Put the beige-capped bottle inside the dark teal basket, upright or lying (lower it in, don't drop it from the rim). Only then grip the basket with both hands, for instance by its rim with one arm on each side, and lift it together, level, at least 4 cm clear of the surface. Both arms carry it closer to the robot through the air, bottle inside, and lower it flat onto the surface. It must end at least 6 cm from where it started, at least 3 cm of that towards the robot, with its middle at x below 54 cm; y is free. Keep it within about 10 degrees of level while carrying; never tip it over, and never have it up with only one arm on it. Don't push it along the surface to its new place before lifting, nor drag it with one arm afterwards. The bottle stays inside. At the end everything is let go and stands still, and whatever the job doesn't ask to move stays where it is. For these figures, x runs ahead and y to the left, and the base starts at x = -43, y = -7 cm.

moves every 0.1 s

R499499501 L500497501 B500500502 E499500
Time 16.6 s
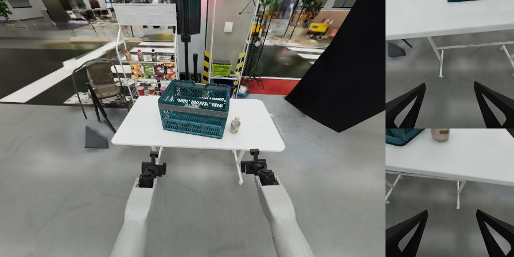C544 R590680365507560579599489500089e581653214 L447685365495561579599512497089e454653214 E500544

R499497502499500501500 L500494504499501499500
R498493503498499502500 L499486508498501498500
R497490505498498503500 L498480512497502497500
R497485509498497504500 L497468519497502496500
R496482510497496505500 L495462523497503495500
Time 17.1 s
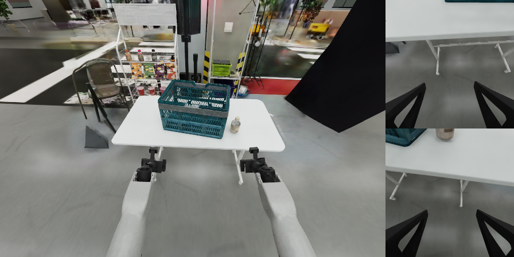C544 R587678366501565576600493505089e582653217 L448680368501567575600505494089e451652219 E500544

R496480511496496505500 L495459524497503495495
R497479511496497505500 L495459524496503495495
R497481510497497504500 L495463521497502495500
R495481511497496505493 L491464520495503496500e398463534
R495481510495496506493 L487460522493504496500e392452541
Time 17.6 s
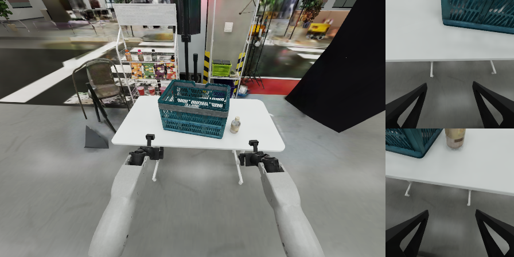C544 R582671370488570571599504512084e590651225 L448666377511569572599495490084e435647232 E500544

R499478512495496504500e597469526 L486455525491504494500e389439550
R503476512493495504500e604459533 L484448528490505493495e390428557
R501473512491494506500e605450540 L481441532490505493495e395419562
R501470514490493507500e599444545 L478437533489504492500e402412564
R500468515489493508494e593439549 L476435534488504492500e409406564
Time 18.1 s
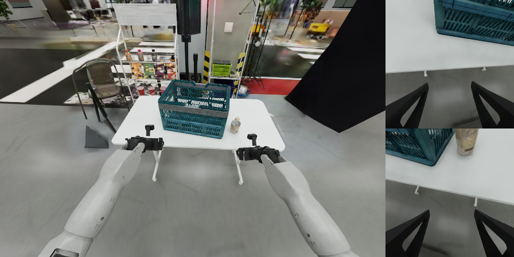C544 R578664373478572566597513518081e614642234 L451656383522572565598485484079e412634244 E500544

R502466516488493508494e585436551 L473431535488503492500e419403563
R508471513490495506500e571442543 L472441530490502494500e431413551
R509469514491495506500e558446540 L471439531490501493500e442415549
R507463518492494500500e551442546 L470431536490499499494e451410555
R508469517496496498500e538452536 L472440531493498501494e459420545
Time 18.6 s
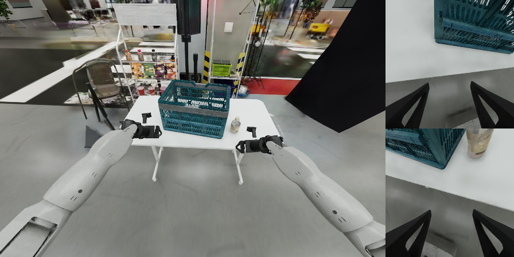C544 R576657377467578554594522525076e634625248 L448643391529577557596478482074e396615259 E500544

R502463520498494494500e531450541 L473429536493497505500e466413551
R502471515499495495494e524460530 L476439530494497505500e471422542
R499467518500494492494e520456535 L475429536494496508500e476413549
R502473515501496494500e516464526 L477439531495496507500e479420541
R499467518501495492500e513459532 L475427537495495510500e484409548
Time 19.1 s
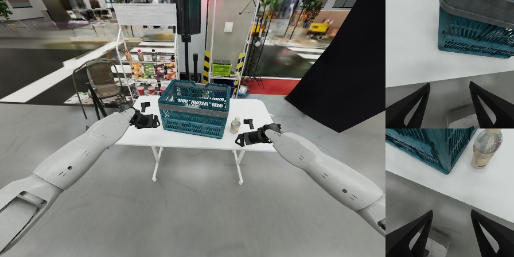C544 R573649381469582549593516533070e643609260 L447632398526580554596480483073e390599269 E500544

R500473515501497494500 L477436532496496509495e485416540
R499472515501496494500e509464525 L477431534496495511495e489411542
R500480511501498497500e510469518 L478439529497495510500e490418535
R500479511501497496500e508469518 L477433532496495511500e494412538
R502476513501497495500 L477432533497495511500e497407537
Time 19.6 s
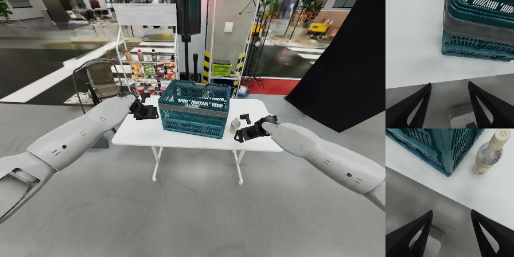C544 R571643384473585545592508539070e646597269 L446623403521584551598485485068e389585278 E500544

R500479511502498497500 L478439529498495510500e497414531
R497481510502498498500 L477437530497495510500e501415531
R496488506500498497500e502477513 L477437530498495510500e504415530
R496489505499497497500e503475514 L478437530498495510500e506417528
R499482509 L479441528499496509500e507423525
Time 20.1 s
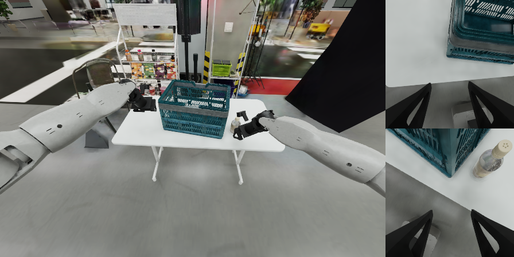C544 R569639385475587543590504543070e647588275 L443615408515587548599490487068e389570284 E500544

R502478512503499499495 L482444525499496509500e509430522
R501487507501499498495e503480508 L484448523499497508500e509438520
R499495503e503478509 L486453521500497507500e509446516
R499491504 L488458518500497506500e509455513
R501486507502500499500 L491464514500498505500e508463510
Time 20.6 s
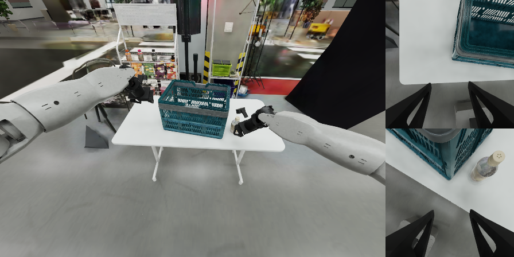C544 R569636388477587543589502545065e647581278 L439604414507589546600497491068e391554290 E500544

R501486507e502480507 L496471511501499504500e506472507
R500492504501499499500e502477508 L500477508
R501492504 L501488504
R501487507
R501490505 L499502498
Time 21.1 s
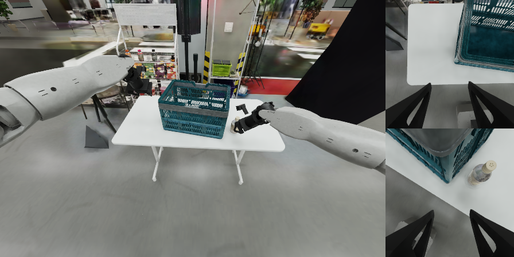C544 R569632390477586545589499546065e648576280 L438596417504588548600500492068e393547292 E500544

R501497501
hold
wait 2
B505501498
B510503495
B514504494
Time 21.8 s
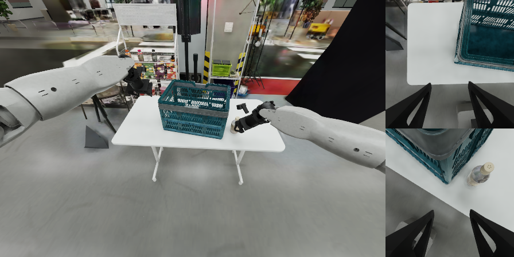C544 R570632390477586545589499546065e648575281 L439597417504588547600500491068e393547293 E500544

B518506494
B519506493
B519507493
B519507493
B519507493
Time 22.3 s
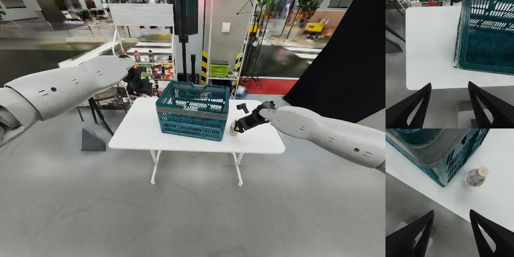C544 R570632390477586545588499547065e649575281 L438597416504588547600500492068e394547291 E500544

B519507493
B519506493
B519506493
B519506493
B519507493
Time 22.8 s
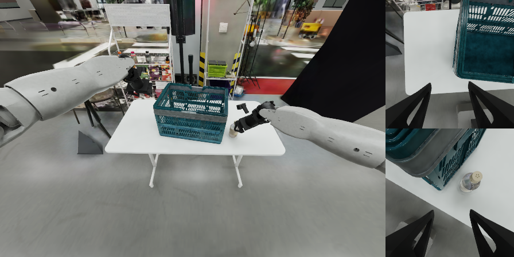C544 R567633390477586545589499546065e646577280 L436598417504588547600500491068e391549292 E500544

B518507493
B518507493
B518507493
B519507493
B519507493
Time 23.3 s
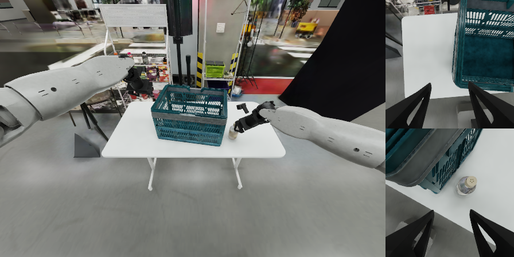C543 R567630390478586545589499545065e644573280 L436595418505588547600500491068e389545294 E500544

B519507493
B519507493
B519507493
B519507493
B519507493
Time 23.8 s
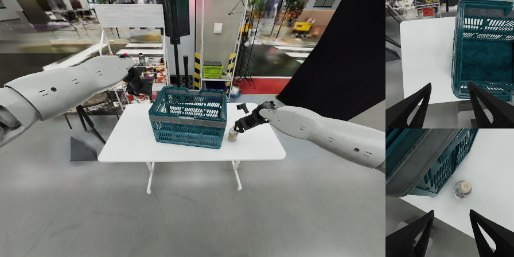C544 R567635388477586545589499546065e646578279 L436600415504588547600500492068e391550290 E500544

B519506493
B519506493
B519506493
B518507493
B518507493
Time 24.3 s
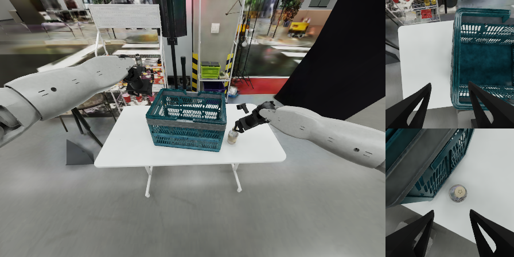C544 R562632388477586545589499546065e641575279 L431597415504588547600500492068e386547290 E500544

B518507493
B519507493
B519507493
B519507493
B519507493
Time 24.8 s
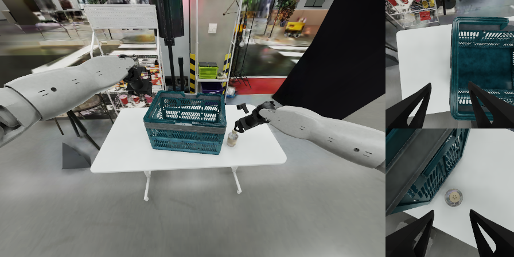C544 R567631390477586545589499545065e645574280 L436596417504588547600500491068e390546292 E500544

B514505495
B509504497
B505502499
hold
hold
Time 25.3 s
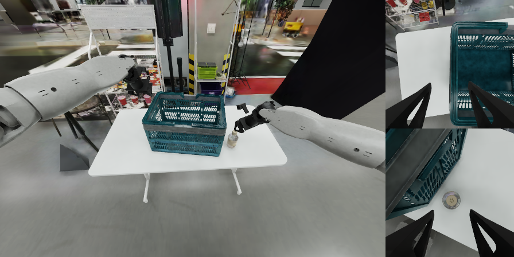C545 R569636387477586545589499546065e647579278 L438600415504588547600500491068e392551290 E500544

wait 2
R499502501
R499505502
R498512505e497492507
R496520506e495491509
R494523510501500500500
R491518517503500502500
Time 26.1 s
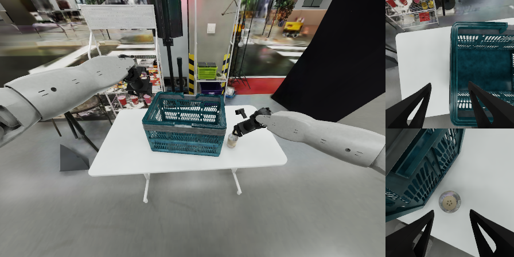C545 R569645390478586546590500544065e646578280 L438600415504588547600500491068e392551290 E500544

R492521513
R494524508501499500500
R495521502
R495513501
R497505501500500501460
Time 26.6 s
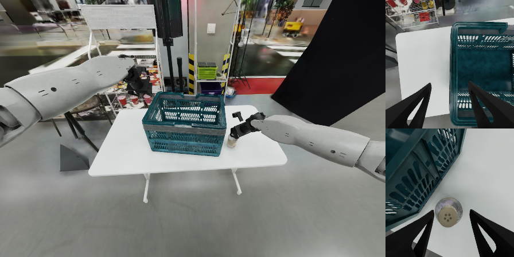C545 R568653393477586547589499545058e642581282 L438600415504588547600500491068e392551290 E500544

R497501501500500501460
R498500500500500500460e500496502
R499500500500500500469e500495502
R499499501500499500471
R498498501500499500471
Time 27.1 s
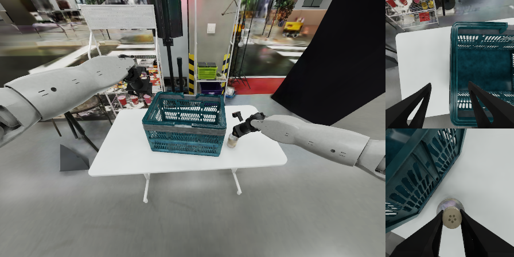C545 R568653394477585547589499545030e642580283 L438600415504588547600500491068e392551290 E500544

R499500500500500500470
R499497500
R499494500
R500485500
R501477500
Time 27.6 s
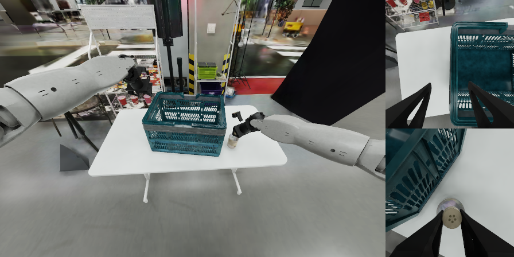C545 R567652392478586545589499545030e642580283 L438600415504588547600500491068e392551290 E500544

R500465502
R503456506
R505459507
R504465505
R502477502
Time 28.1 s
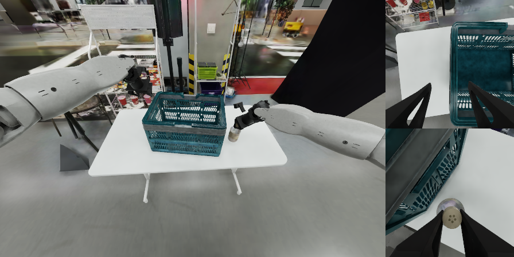C545 R567637393477586546589499545030e644575283 L438600415504588547600500491068e392551290 E500544

R502485501e503484501
R502490502e503486501
R503488504
R502489505
R502493503
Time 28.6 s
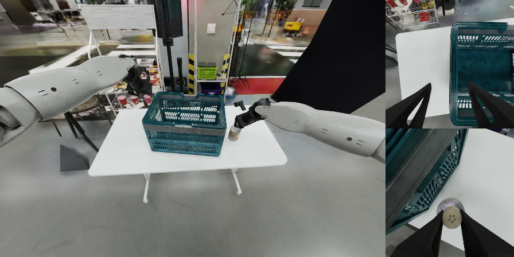C545 R567635393477586546589500545030e644571283 L438600415504588547600500491068e392551290 E500544

R502495502
R502495502
R502496502
R501497502
hold
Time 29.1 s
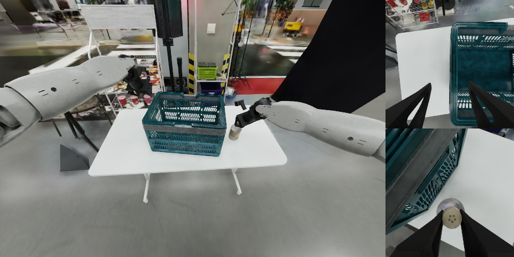C545 R567634394477586547589499545030e645571283 L438600415504588547600500491068e392551290 E500544

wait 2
R500497500
R500493500
R500485500501500501490
R500478500
R501469501502500501490
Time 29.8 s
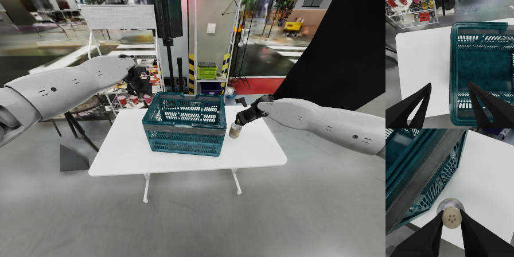C545 R567629394476585547589500545030e646569283 L438600415504588547600500491068e392551290 E500544

R501462501503500501490
R501474501
R501474501502500501490e505484498
R501471499502500501490e505482498
R501462501503500501490
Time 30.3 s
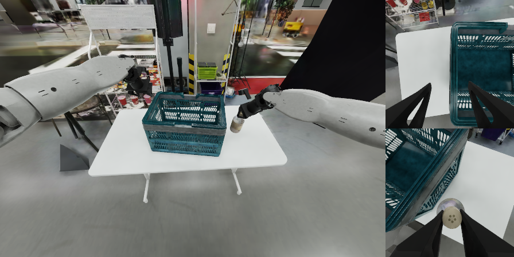C545 R567615393474583550589500545030e648563282 L438600415504588547600500491068e392551290 E500544

R501456504505500502490
R501458502504500501490
R501463499502500501490
R501477500
R496475503502501501490e500483501
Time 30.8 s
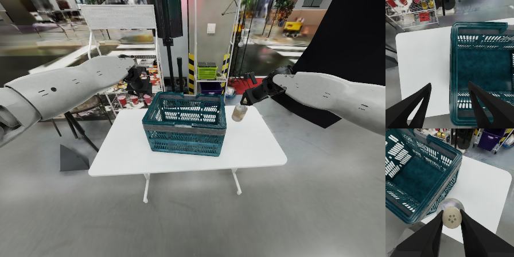C545 R567598394473580554589500545030e649557281 L438600415504588547600500491068e392551290 E500544

R492471503502501501490e498480503
R489459506504500501490
R490467506504499501490
R481478507
R474487509
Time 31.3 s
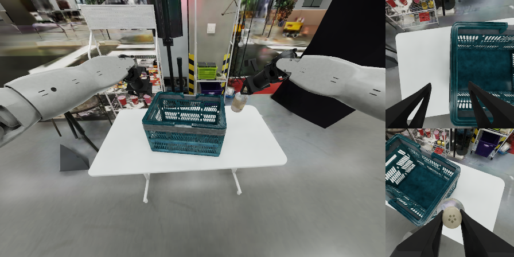C545 R563585397472577557590499544030e647550283 L438600415504588547600500491068e392551290 E500544

R467485511500499500490
R461487513e475485523
R461489515e473485523
R461489517
R473495510
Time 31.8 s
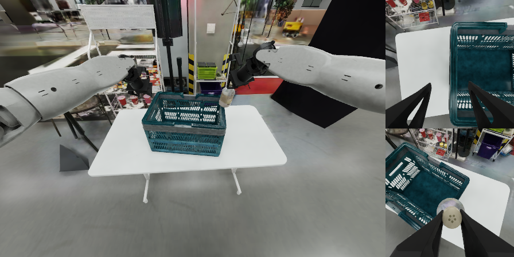C545 R547581404472577557589499545030e636546293 L438600415504588547600500491068e392551290 E500544

R473499509
R471500512
R465500517
R470501509
R469503507
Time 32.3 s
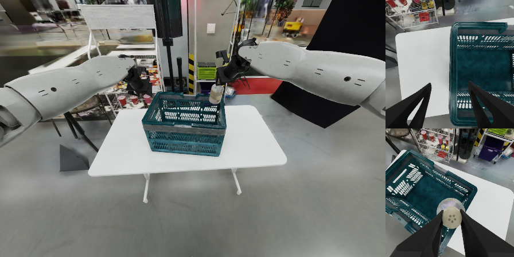C545 R534580409471577557589499545030e625545301 L438600415504588547600500491068e392551290 E500544

R468505510
R466505516
R473504509
R472511506
R472519509
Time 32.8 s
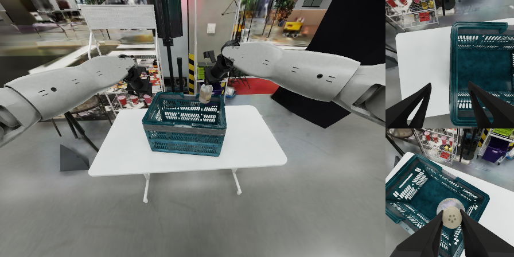C545 R522582414471577557589500545030e614546307 L438600415504588547600500491068e392551290 E500544

R471524513
R474532508497500499490
R479539502495499498490
R484541501495499498490
R492527501497500498490
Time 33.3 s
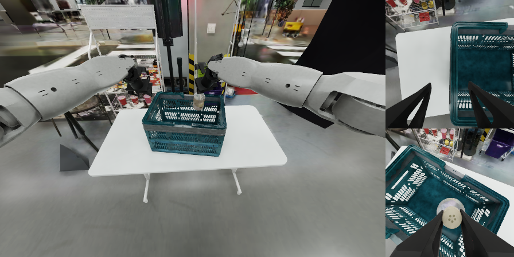C545 R513598418473580554589500545030e603552311 L438600415504588547600500491068e392551290 E500544

R496525501498500499490
R498529500498500499490
R500539500497500498490
R499530499497500498490
R494531496496499499490e491521501
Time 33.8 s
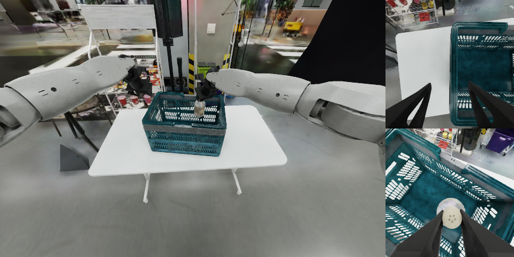C545 R514610418476583551589499545030e600558311 L438600415504588547600500491068e392551290 E500544

R495535497496499499490e490524501
R496539498496500499490
R498530498497500499490
R497530497
R496533498
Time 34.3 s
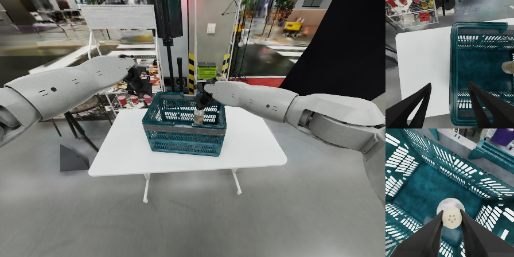C545 R513624418476584548589500545030e597566311 L438600415504588547600500491068e392551290 E500544

R497536499499500499490
R497542497e490527498
R496542497e490530496
R495534495
R496531495
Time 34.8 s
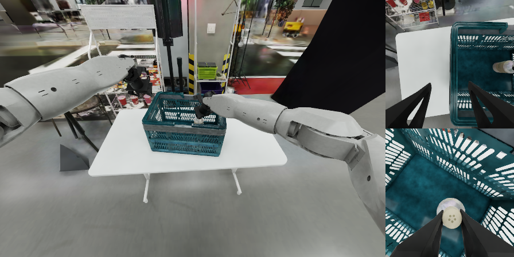C545 R513641418477585547589499545030e594576310 L438600415504588547600500491068e392551290 E500544

R497527498
R496521501
R496523498
R497521496e494517496
R497515497e496516496
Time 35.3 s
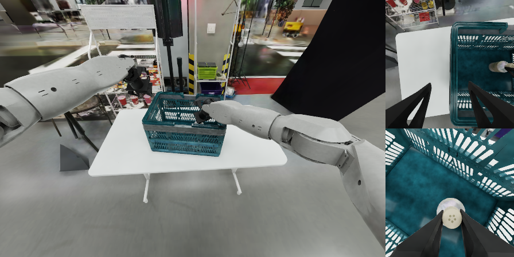C545 R513650418477585548589499545030e592581309 L438600415504588547600500491068e392551290 E500544

R497510496499500501536
R497506497499499500536
R497502499500500500531
R498502498499500500511
R498504497
